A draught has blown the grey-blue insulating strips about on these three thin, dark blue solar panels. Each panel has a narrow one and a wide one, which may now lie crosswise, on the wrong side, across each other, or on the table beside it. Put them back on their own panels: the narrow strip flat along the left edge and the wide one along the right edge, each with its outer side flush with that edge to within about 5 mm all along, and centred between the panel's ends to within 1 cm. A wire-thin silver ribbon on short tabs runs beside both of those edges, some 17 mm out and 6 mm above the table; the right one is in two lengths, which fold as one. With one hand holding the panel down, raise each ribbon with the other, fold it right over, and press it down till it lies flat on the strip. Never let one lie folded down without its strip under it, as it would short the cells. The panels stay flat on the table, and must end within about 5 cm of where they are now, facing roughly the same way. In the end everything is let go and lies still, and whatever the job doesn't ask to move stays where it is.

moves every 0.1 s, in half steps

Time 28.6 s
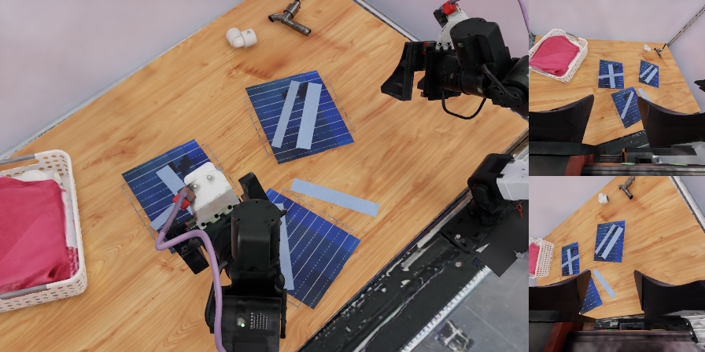C558 R554743455449555566586536537089 L472718366460528587584474547088

R478506507496506496490 L515524513489506498487
R458512513488512492490 L528548526477512498487
R451512518487514491492 L531556531473514497490
R445508528488522492488 L537570534470516497486
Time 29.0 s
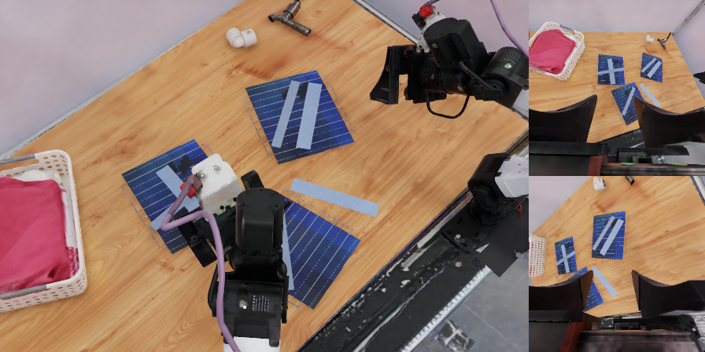C558 R548749455454565561589531533077 L474723370464537585586479546074

R444504535493528496489 L537576531469518496486
R444498532496528499492 L537570525473518494491
R438502536494530497489 L538574526470518494486
R435504539494532497489 L540578528470520494487
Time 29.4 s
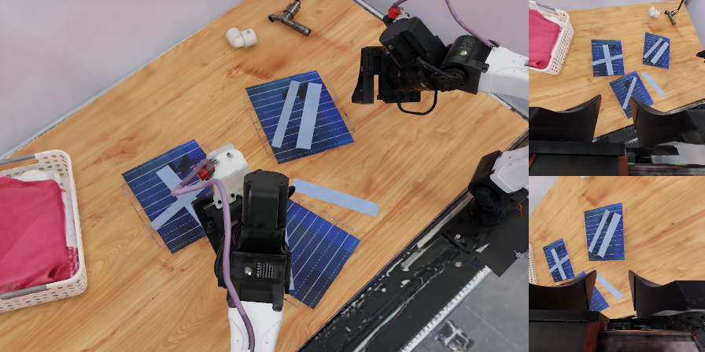C558 R540755458466573559594525523062 L478733375471551581589484542054

R437502537496530499492 L538574524471518496490
R437512534494530497489 L538578524471520496500
R438516533493530496489 L539574525471520496500
R442514531494528495492 L535566527474520496500
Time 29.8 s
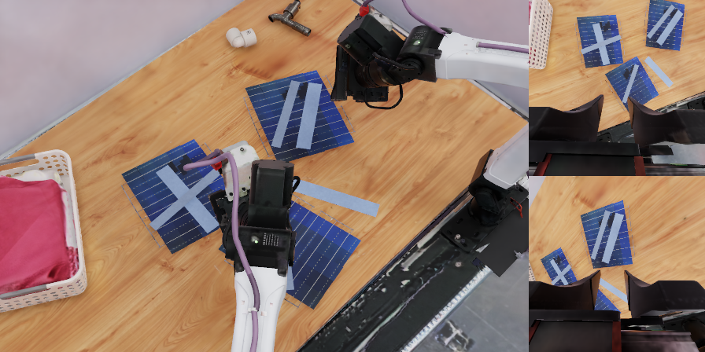C558 R529761462476579556597522511048 L482745378478566572592489538049

R443522530491528492500 L538572529473522497500
R446526527490528488500 L540572531473522497500
R452524524491528489500 L537564531477522495500
R450530522490528488500 L537568534477522495500
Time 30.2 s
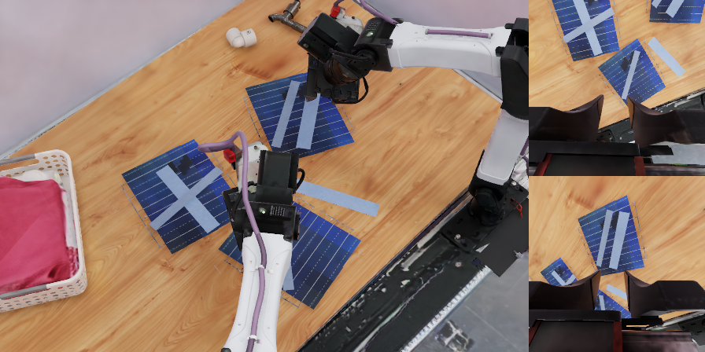C558 R519767466486585551599517499048 L487757382485578560595493532049

R454534521489528485500 L537566536477522495500
R457530520489526485500 L534558537480522495500
R458534519488524484500 L537560539478522494500
R462538515486524482500 L539554543481524494500
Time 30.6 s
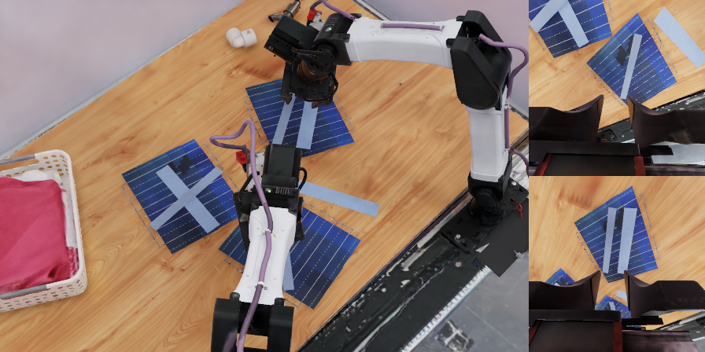C558 R509774470496589546599511488048 L490770384491589546597497525049

R465534512488522484500 L538542548487522494500
R471540506486522482500 L538544545485522492500
R483540501486520482500 L532542540487520494500
R486536498487518485500 L529536537488520495500
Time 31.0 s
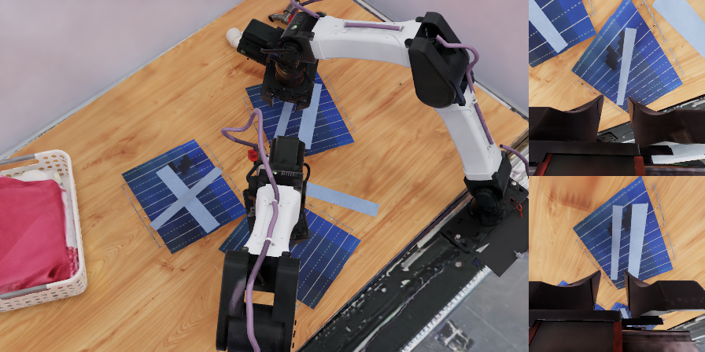C558 R502782473506591540598503478048 L493780389496594534598498518049

R491530495488516486500 L526532531491518495500
R500518494491512489500 L521516527496514496500
R507514493494508489500 L517508523501510496500
R512514492495506490500 L512504522503508497500
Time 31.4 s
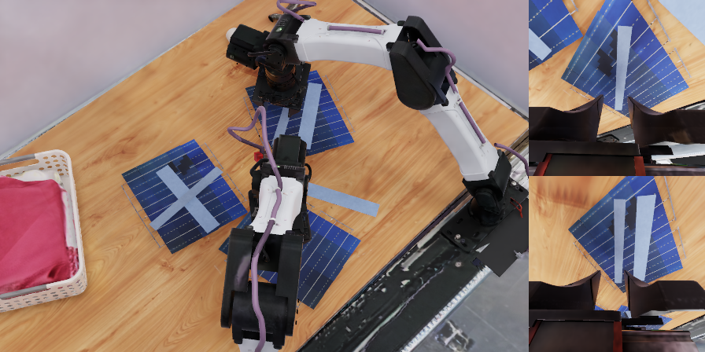C558 R500787473510593536597500474048 L495785390498596529599497514049

R512514492497504492500 L511504521504508498500
R510516495498504493500 L511508518503506497500
R510516495498504493500 L509508517503506497500
R511520497498502493500 L511508515503506497500
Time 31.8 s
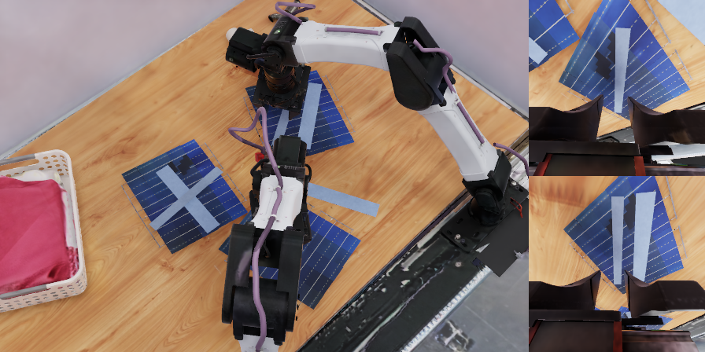C558 R500788473512593535596498473048 L495787391499596528599497513049

R513524495500502492500 L509510514504504498500
R513520495498502493500 L508508512
R513516495498502493500 L508506510
R513514495498502493500 L506504505
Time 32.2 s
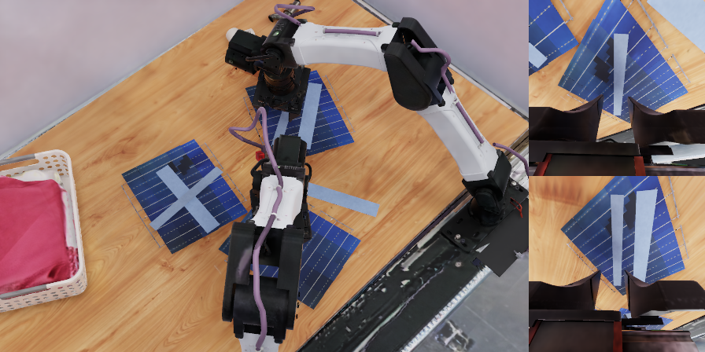C558 R500790473512593534596498473048 L495787392499595530599496513049

R513512495500502494500 L506506503
R513510495500502494500 L506506500
R513510495500502494500 L506506500
R511506497500502494500 L504504498
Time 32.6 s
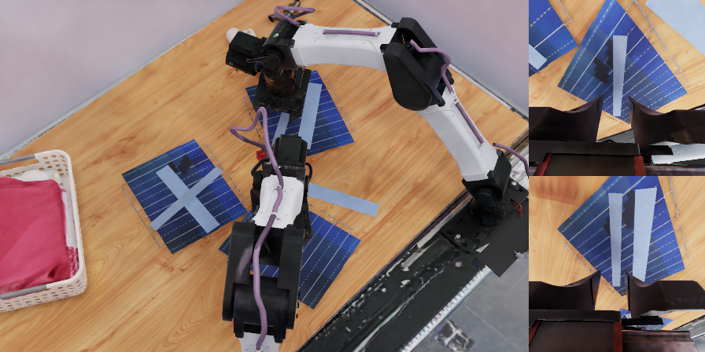C558 R501791472513593534596497473048 L495788393500595530599496513049

R507504498 L504504498
R507504498 L503502497
R506502500
R504498501
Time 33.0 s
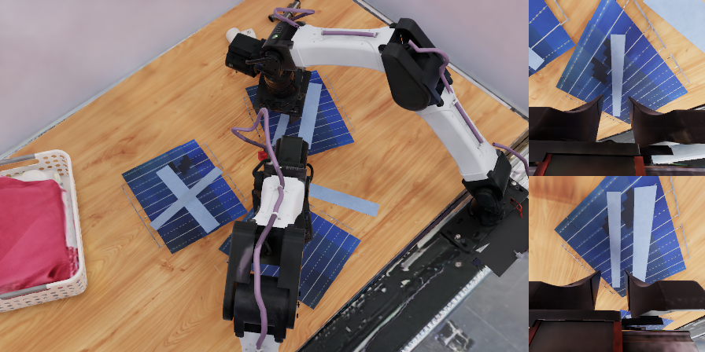C558 R501792472514593534596496472048 L496788393500595530599496512049

R504496501
R501496501
R500496503
R500494503
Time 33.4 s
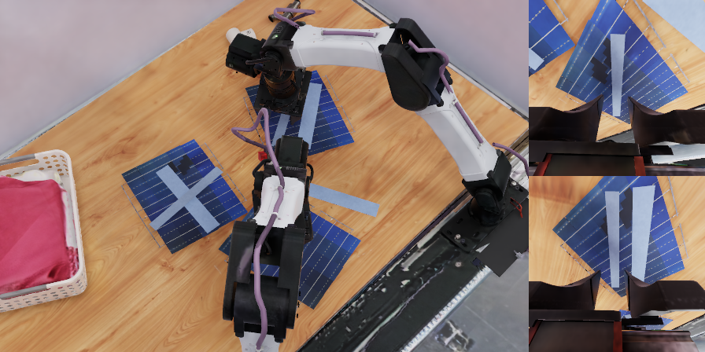C558 R502792472514593533596495472048 L496788393500595530599496512049

R499496501
R499496501
R496496502
R497496500
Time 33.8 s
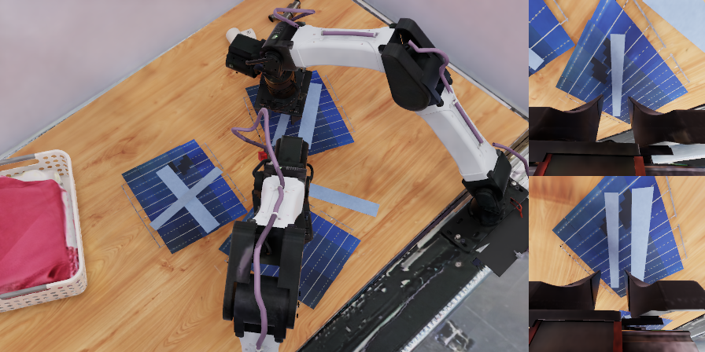C558 R502792472515593534596495472048 L496788393500595530599496512049

R500508500 L503506500
R504520498 L504514501
R506526500 L504520501
R506528500 L503522503
R497520503 L500520503
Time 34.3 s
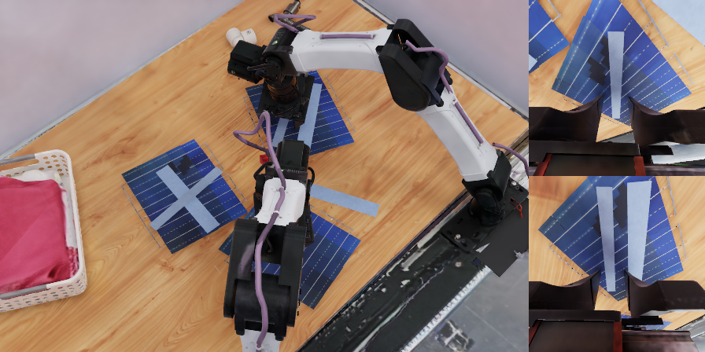C558 R504795471517593533596492472048 L496791392500596529599496511049

R493518505 L500518506
R493524505 L500518506
R493530505 L500522506
R493530505 L500522506
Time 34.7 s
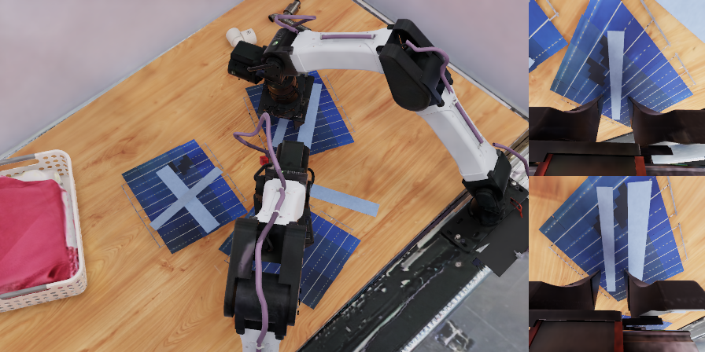C558 R504795471517593534596493472048 L496791392500596529599496511049

R493530505 L500522506
R493530505 L500522506
R493530505 L500522506
R493530505 L500522506500500500461
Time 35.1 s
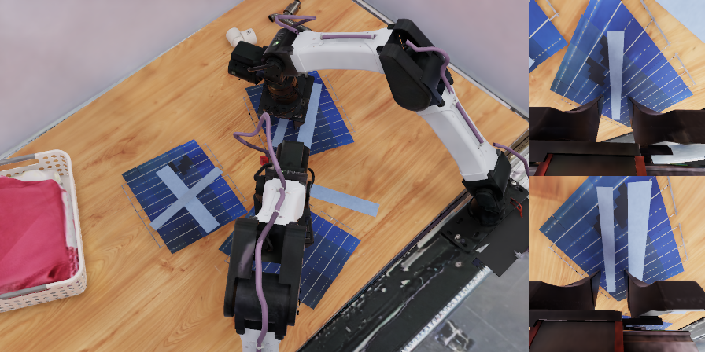C558 R504795471517593534596493472047 L496791392501596529599496511043

R493530505 L500520506500500500461
R493528505502500504462 L500520503500498500473
R493528505500500503462 L497520500499498501492
R500526503500502500473 L496518499499498501492
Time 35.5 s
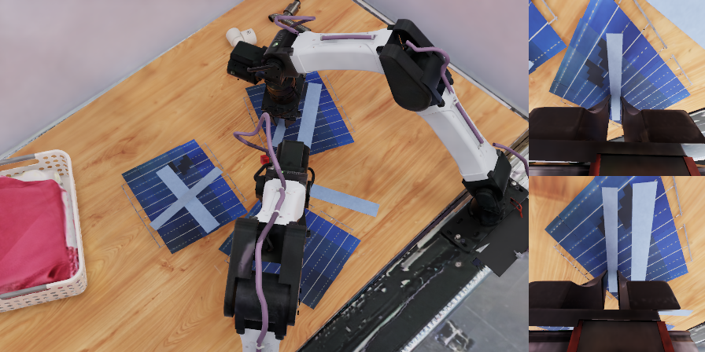C558 R502795472515592535596495473019 L497791393501595530599495511019

R504526501497502500491 L497516500499498501492
R504524501497502500491 L497494503504498501490
R506522500497502500491 L497474506510498501490
R500496500500500503490 L498454509515498498490
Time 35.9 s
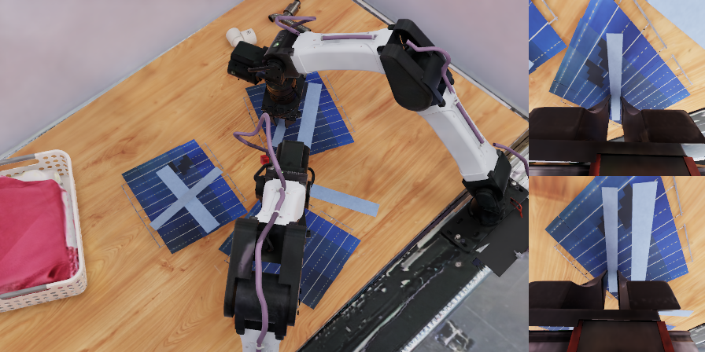C558 R502795472514592535596496473019 L497791393502595531599495511019

R499468501502500507490 L499436510521498498490
R497450503503502511490 L496430502518482498490
R496432504505502515490 L490430493514466499490
R493426499505488513490 L486446479506450500490
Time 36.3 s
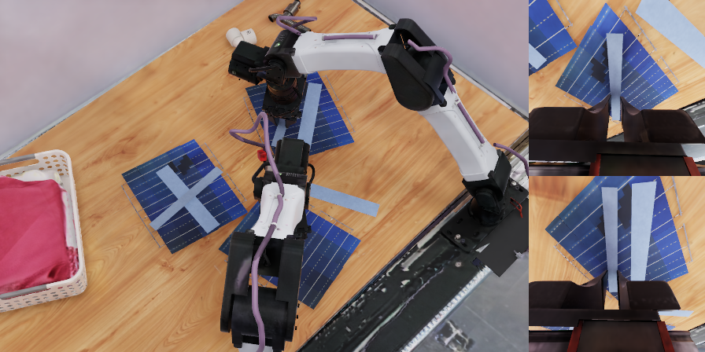C558 R502795472513592536596497473019 L497785393501593537598492516019

R488422495503474511490 L478464464499442499490
R483428490503462508490 L477474457496436499490
R481438483500454506490 L475476453494434500490
R478448477499448504490 L472476456496432502490
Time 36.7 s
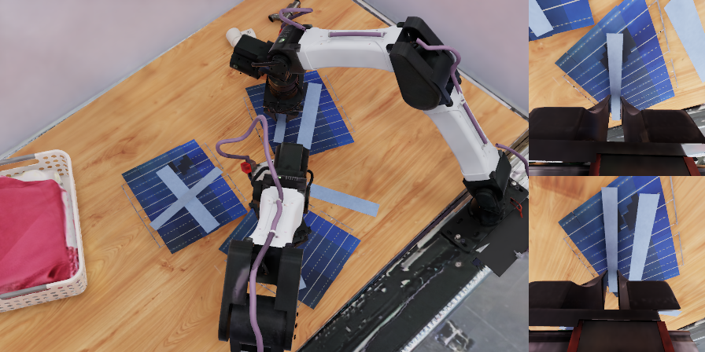C558 R501791471509592538599497486018 L497784387493594533591492540019

R475452471499446504490 L470476456496432502490
R473452470499444504490 L468482455496430502490
R472450472497444506490 L468484455496430502490
R469450475499444507490 L468488455496430502490
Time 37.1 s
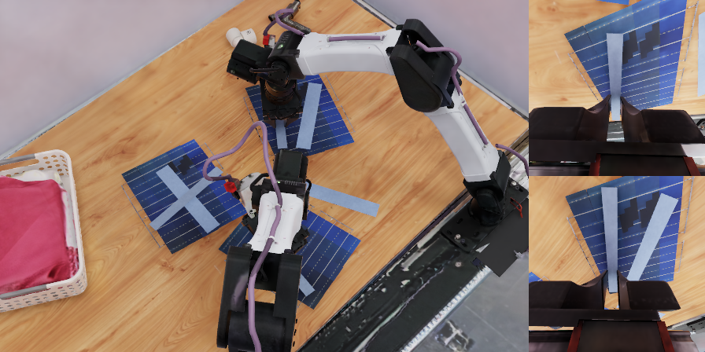C558 R500791467503592538599493509018 L497785381486595527577493564019

R469452475499444507490 L465492458496430502490
R474462481498458509490 L470494467497446503490
R478468485498470509490 L475496480499462504490
R481472491498482511490 L481496488500476506490
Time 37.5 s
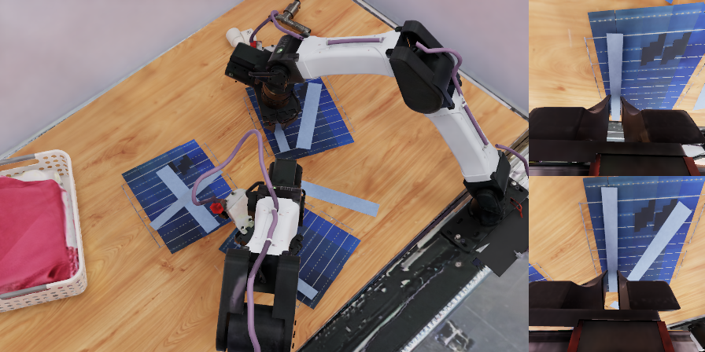C558 R498792465499593537596491525018 L496787377482596521562495579019

R483476492499488510490 L483496492500484506490
R483480492498490511490 L481498494499488507490
R481480494498492511490 L481500497499490507490
R484484494498492509490 L482504499500490508490
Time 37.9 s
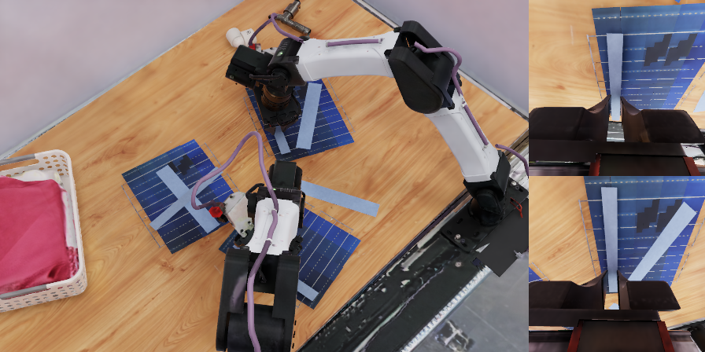C558 R498794465498593537596491527018 L496788376481596520560495580019

R484480494498494509490 L483504498499490507490
R484478494498494509490 L483502498500490506490
R485478492496494507490 L483496501500492506490
R485478492496494507490 L483494501502492507490
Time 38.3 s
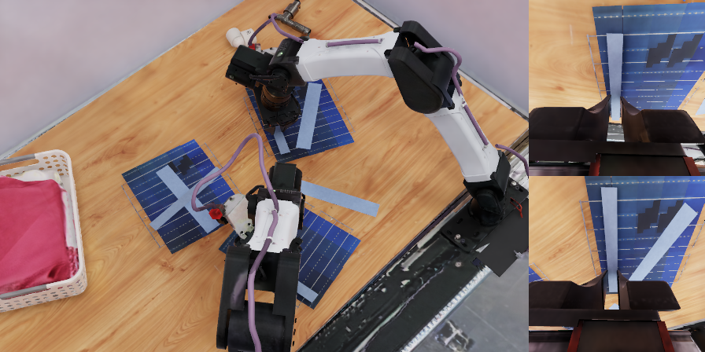C558 R498794465497593538596492527018 L496789376481596519559496580019

R485478492496494507490 L483492501502492507490
R487478494496494507490 L483492501502492507490
R487478496499496507490 L484492499500492506490
R490478499500496506490 L489492498500494503490
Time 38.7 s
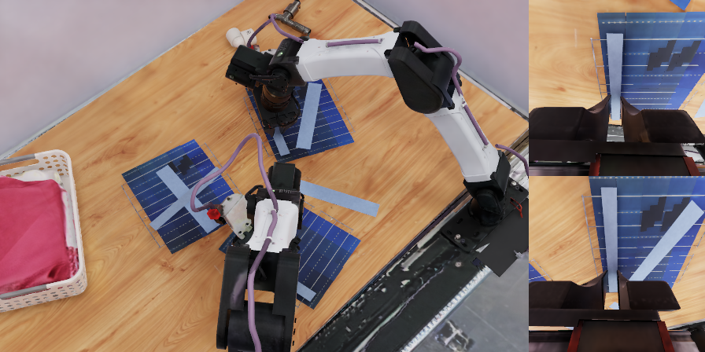C558 R497794464496594535595493529018 L495789376478596519557496582019

R490478502502498507490 L493494499
R492478503503500506490 L497494497
R492480503503500506490 L500494497
R492484503 L501494499
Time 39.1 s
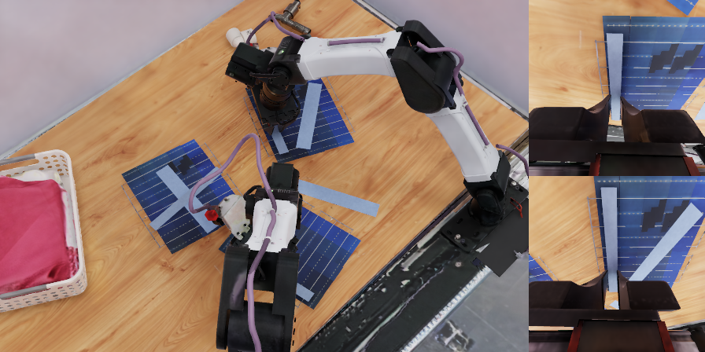C558 R496792464494593535595495530018 L494789375477596518556498583019

R496492502 L501494501
L503494503
R503504500 L502494504
R504504501 L503494506
R504504501 L503494506
R504504501 L503494506
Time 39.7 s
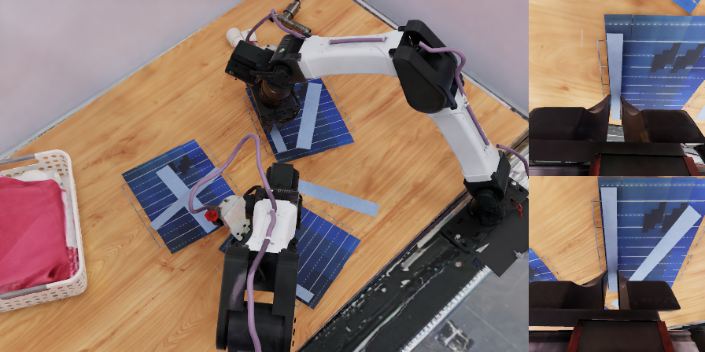C558 R496791464493593536595496530019 L494788375477596518556498583019

R503504500 L502496504
R504504501 L502496504
R503504500 L502498504
R504504501
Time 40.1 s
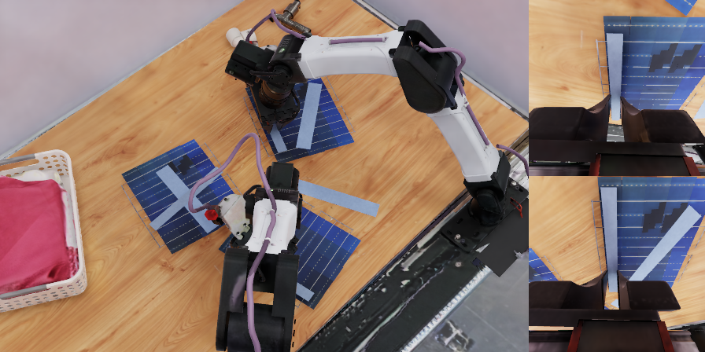C558 R496791464493593536595496530019 L494788375477596519556497583019

R503504500
R503504500
R503504500
R496508502 L497506497
R490512502 L493508496
R486514504 L490512493
R486520504 L491514495
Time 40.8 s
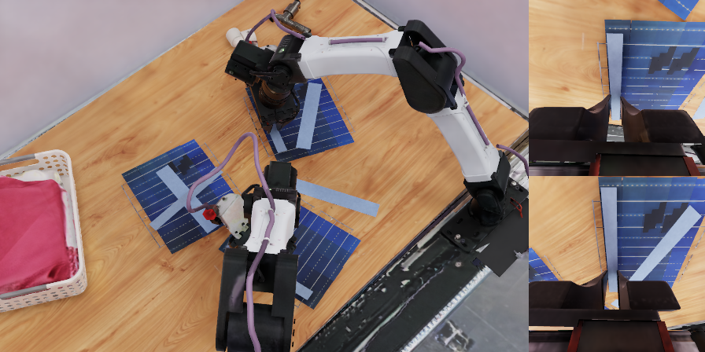C558 R495790464492593536595496530019 L494788376477595519555497583019

R486526504 L495518493
R490532502 L498520493
R493536502 L500522492
R496538502 L498524490
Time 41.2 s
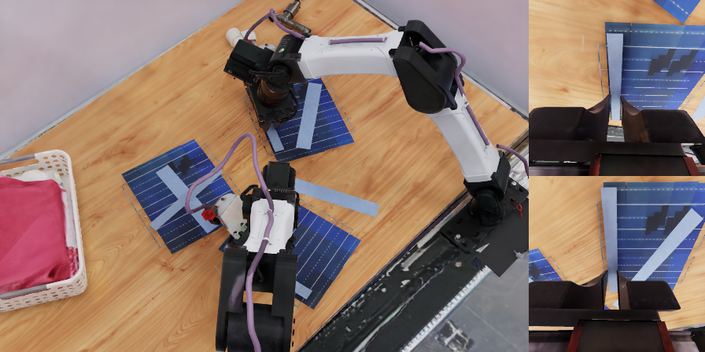C558 R494790464490592537595498531019 L493788376477595520555496583019

R499540501498500493490 L498522490
R501540501498500493490 L499522489
R503540500497500492490 L499520489
R504540498497502492490 L499518489
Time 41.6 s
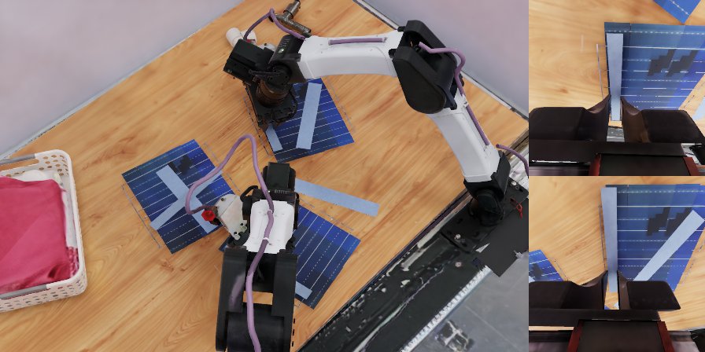C558 R493790464490592537595498531019 L493789376477595520555496583019

R504540498497502492490 L499518489
R504534498498500493490 L499518489
R503518500 L498516490
L500512494
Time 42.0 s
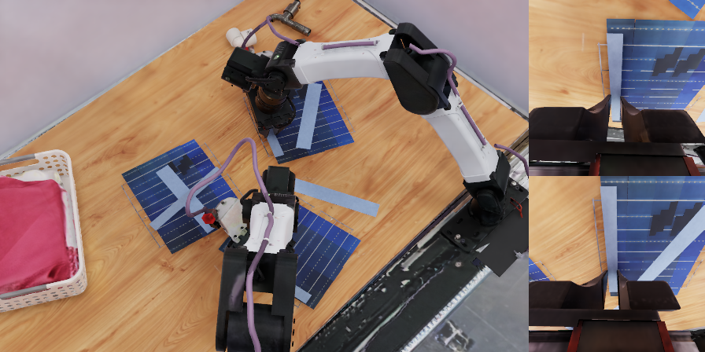C558 R494795464493593536595495531019 L493790375477595519556497583019

L500506500
L500504500
L501504499
L500504497
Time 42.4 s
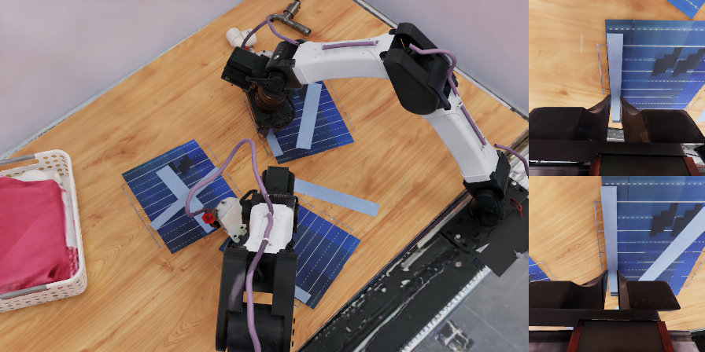C558 R494795464493593536595495531019 L493790375478595520556496582019

L500504497
L500504497
L500504497
hold
hold
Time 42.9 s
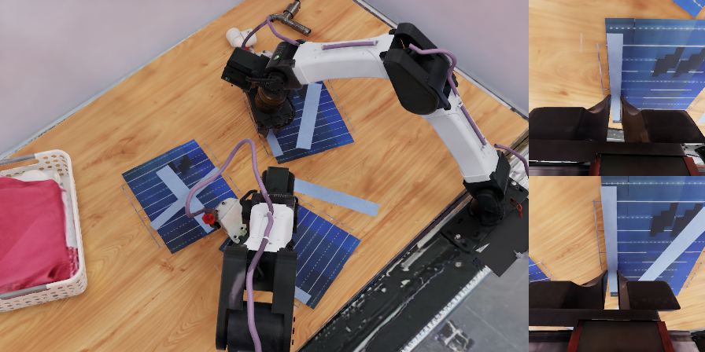C558 R494795464493593536595495531019 L493791375478596519556497583019

hold
hold
R501498499500500500514 L500500500500500500514
R501498499500502500509 L501500499500500500510
R501496499500502500508 L500498500500500500508
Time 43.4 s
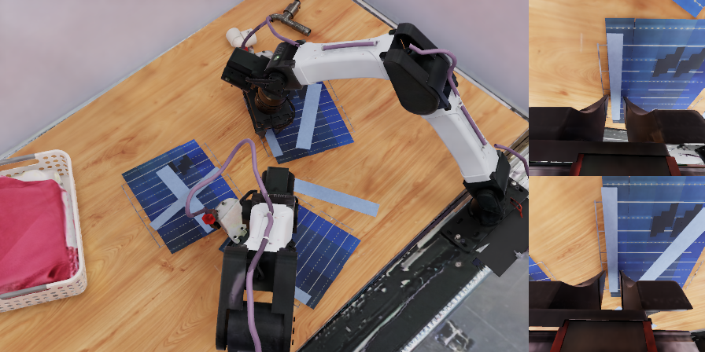C558 R493795464493593537595495531028 L493791375478596519556497583029

R503496500
R500476500500500503500 L500482503506500500500
R500454500502500507500 L500466506511500499500
R499436501503500511500 L502448507517500499500
R496420502505500515500 L502430510524500497500
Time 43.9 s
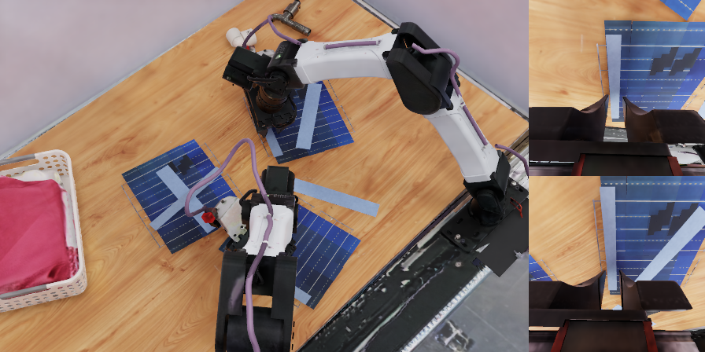C558 R494793464492592537595496531028 L493788376478595523556493582028

R501410493502492513512 L488430516520516499510
R510412480500484508512 L474442520510532501510
R524436465499476501522 L459458527502546504508
R532458453496470499514 L457462539500556506500
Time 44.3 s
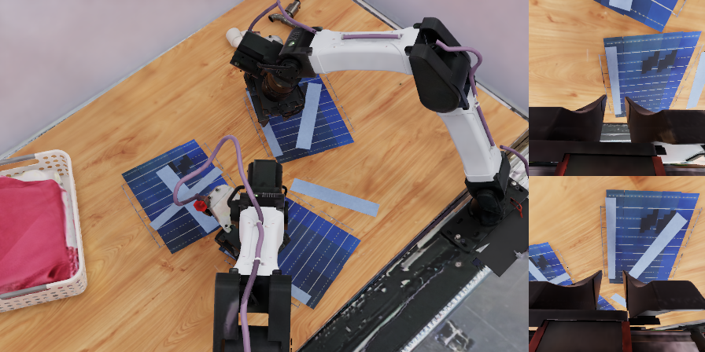C558 R496782463487591539594499535047 L488782378481593530565489575038

R533476443493466496510 L457464547502562504500
R528484442493464496500 L458472549499566504500
R523484445493464499500 L456476549500568503500
R522482447493464502500 L456476552502568504500
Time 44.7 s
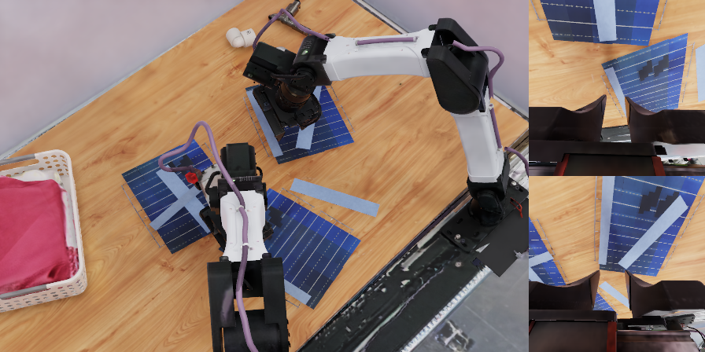C558 R504783454488593534588494548052 L479780385488594532583491556038

R517480448493464505500 L457476550503568503500
R513480450495464506500 L457474553503570503500
R510482450493464507500 L457476553503570503500
R509484449493464507500 L457476550503568503500
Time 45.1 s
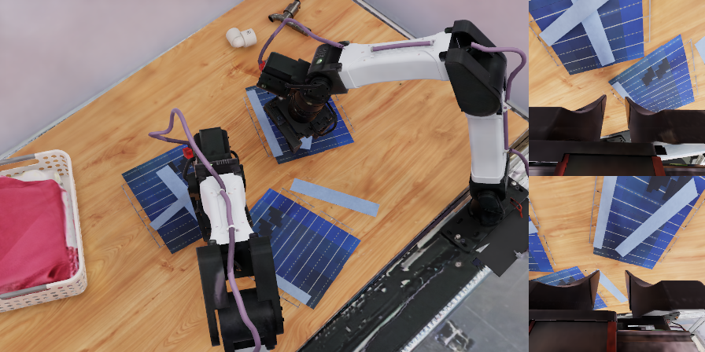C558 R511783447486594530580492560052 L469779393497594534595493530038

R512488448493464507500 L457478547503568503500
R512488448493464507500 L458480546503568503500
R512490448495464506500 L458480546503568503500
R509490449495464506500 L458482546501568501500
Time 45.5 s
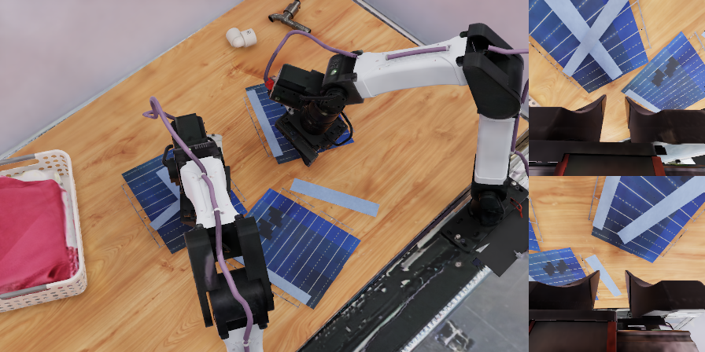C558 R517783440484595526570492571052 L460778400505594533600494502038

R509492449492464506500 L458484546501568501500
R512494448492464506500 L458484546501568501500
R512498448492466506500 L460488542500568500500
R513498447492466506500 L461488540500568500500
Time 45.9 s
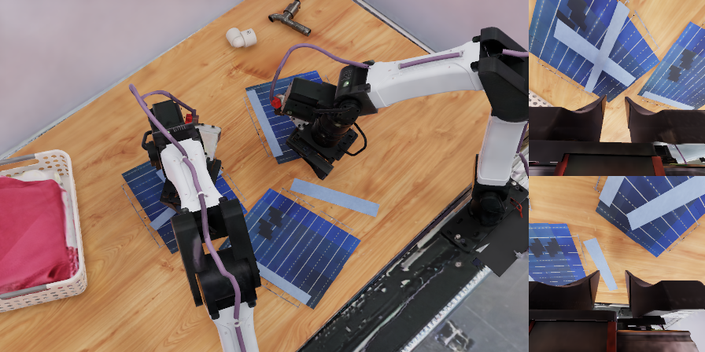C558 R523785432483596522558492581052 L451778409512595529596496473038

R510504447492466506500 L462490539500566500500
R512506448492466506500 L464494537500566500500
R506514454490466505500 L470500533499564499500
R501516460492468506500 L476506527500560497500
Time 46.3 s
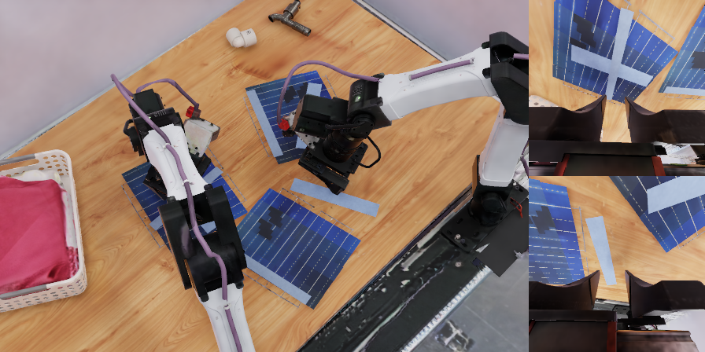C558 R528788426483597518546492588052 L444780417518595524585498447038

R491514468492474506500 L487506518498550496500
R486512477493480507500 L498508509500536494500
R478506483493486507500 L506506505500522494500
R475506488495490509500 L512506505503512494500
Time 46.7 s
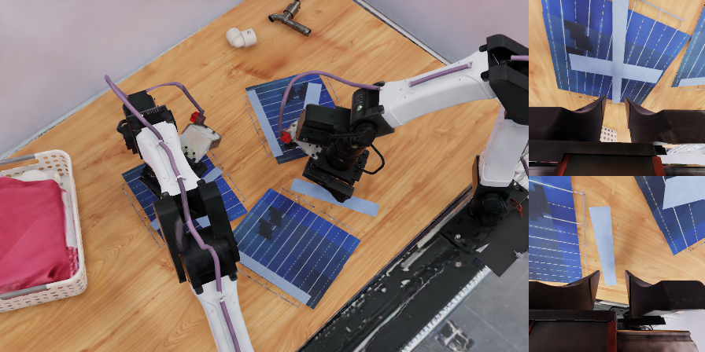C558 R530791424482597516540492591052 L441783419521596519576497435038

R477508490493492507500 L512508505501508493500
R481514488493494505500 L512512505501506493500
R482516487493494505500 L512518505501504493500
R484518488493494502500 L512520505501504493500
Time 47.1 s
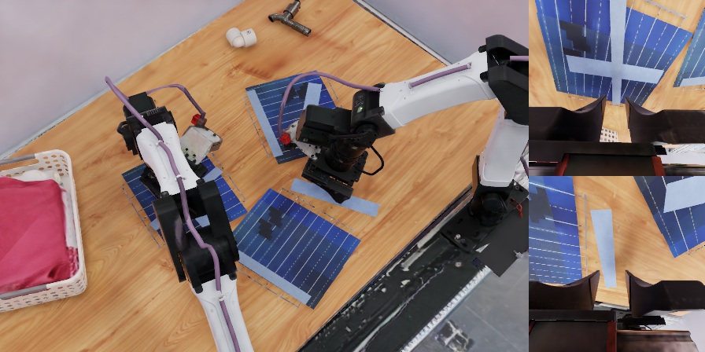C558 R529792424481597516539493592052 L441785419521596518574496433038

R484516488493494502500 L512514505501502493500
R484514488493494502500 L512508508503502494500
R484510488493494502500 L512504508503502494500
R484508488493494502500 L510502509504502493500
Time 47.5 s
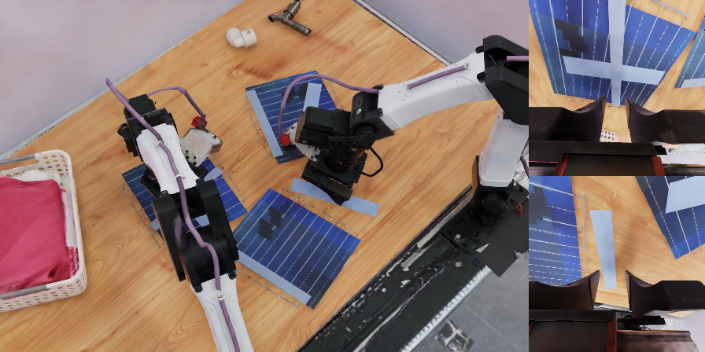C558 R529793424481597516539493592052 L441786419522596517574495433038

R484508488493494502500 L512502508504502493500
R484506488493494502500 L512502508504502493500
R485504489494496503500 L509500508504502496500
R487498494496496504500 L506500505
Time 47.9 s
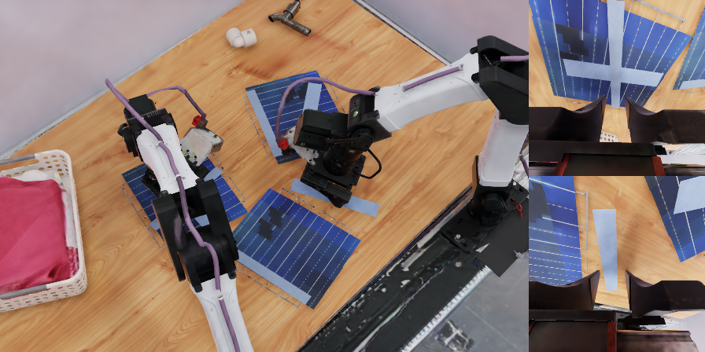C558 R529794422481597513537495593052 L442786419524595518574494433038

R487494496 L504500504
R490494499
R493494502
R494494503
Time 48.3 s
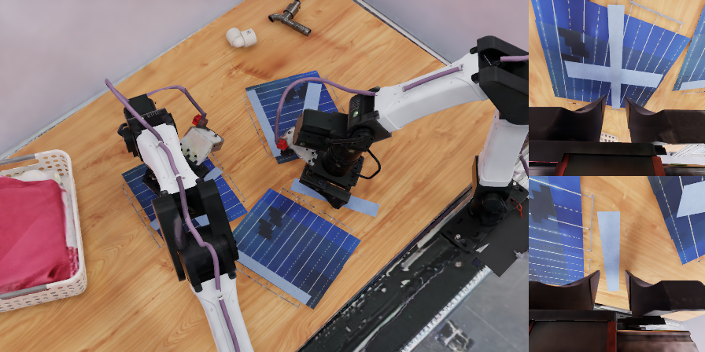C558 R528794422480597512536496593052 L443786420524595519574494433038

R494494503
R496496502
R496496502
hold
hold
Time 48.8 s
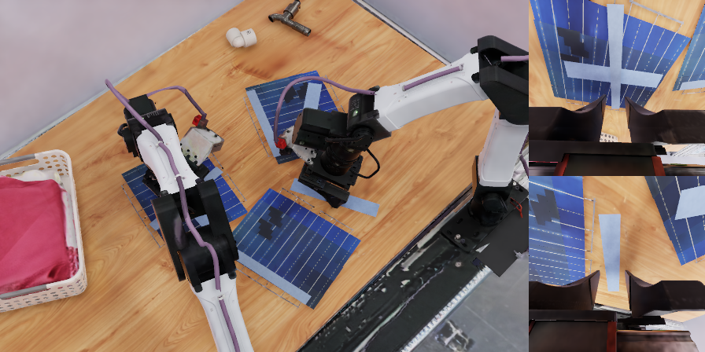C558 R527794422479597512536496593052 L443787420524595519574494433038

hold
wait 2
R501506499 L499512499
R500512497 L500526500
R501520496 L500530500
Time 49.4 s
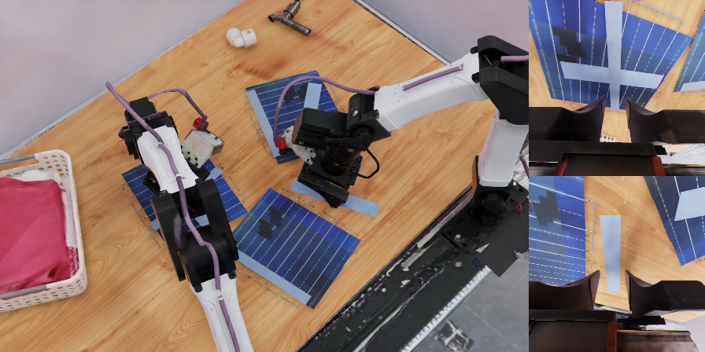C558 R526794422479597512536497593052 L443789419525595518574494433038

R503528497 L499526504
R507534498 L497522506
R511540499 L497522506
R517536499500502494500 L497522503
